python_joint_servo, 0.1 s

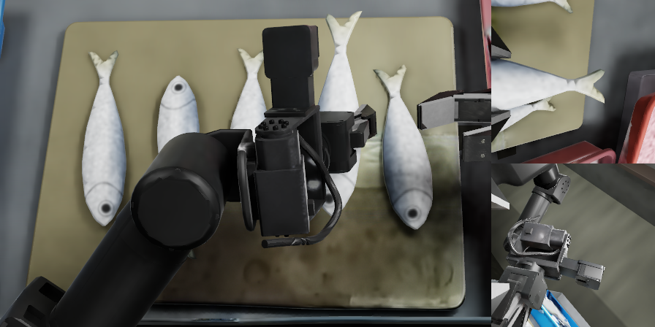R joints -51 -54 69 -84 -85 24 82, 373 -125 1025, -30 93 20, 64 35 -68, 73. L joints -20 14 -35 -113 88 49 74, 433 -29 910, 57 -28 -77, -10 -96 27, 55. Camera 153 -2 1624, 30 11 -95, 3 -99 -10
right.servo_j([-0.884, -0.944, 1.212, -1.472, -1.477, 0.411, 1.437])
right.gripper.move(0.073)
left.servo_j([-0.354, 0.240, -0.615, -1.974, 1.538, 0.850, 1.284])
left.gripper.move(0.055)

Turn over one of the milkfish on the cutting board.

right.servo_j([-0.890, -0.952, 1.212, -1.461, -1.473, 0.414, 1.459])
left.servo_j([-0.413, 0.180, -0.635, -1.873, 1.578, 0.879, 1.395])
left.gripper.move(0.049)
